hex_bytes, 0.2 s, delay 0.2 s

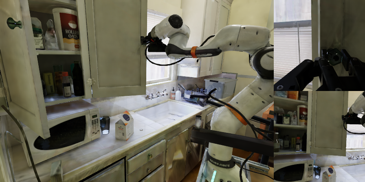R 55 -87 1034, -37 20 91, -93 -1 -38, 30. Camera 632, 0 24 97, 100 0 0

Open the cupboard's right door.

81E83775684880C814FFE
